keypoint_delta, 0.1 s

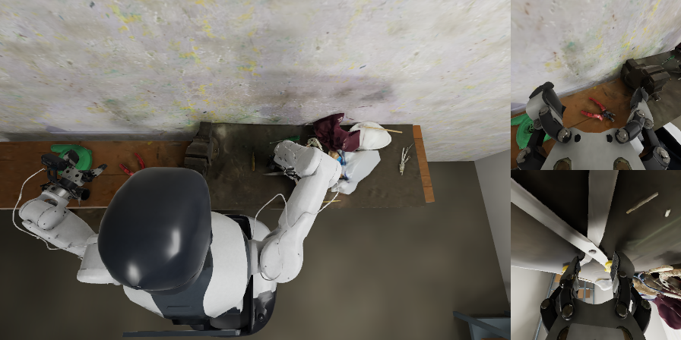R 203 1229 289, 27 96 -13, 43 0 90, 58. L -630 889 271, 36 26 90, 93 -1 -37, 120. Camera 1242, 0 97 24, 100 0 0

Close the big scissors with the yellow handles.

R499503499497500497501500505
